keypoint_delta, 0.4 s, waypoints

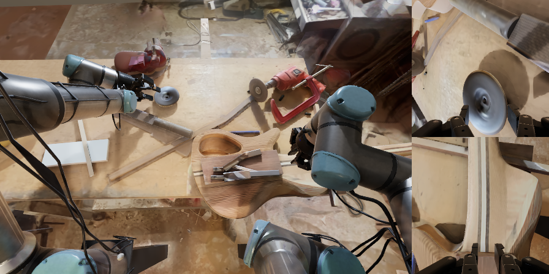R 295 625 239, 3 100 2, 13 1 -99, 25. L -208 705 555, 73 67 17, -65 74 -15, 56. Camera 757, 1 90 45, 100 -1 0

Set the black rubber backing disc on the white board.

R500500500501500496500500505 L517511503503496500497503499
